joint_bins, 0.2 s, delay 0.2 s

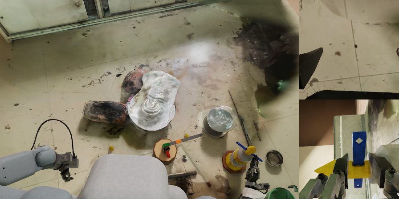R joints -100 70 53 75 118 -15 -41, 311 -573 246, 97 -26 0, 0 0 -100, 31. L joints -1 -7 89 -106 -18 19 26, 227 363 135, 4 -17 -98, -99 -17 -1, 101. Camera -7 -37 1476, 45 1 -89, 5 -100 2

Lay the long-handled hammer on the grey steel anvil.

121 131 129 132 127 128 124 91 128 128 128 128 128 128 128 254
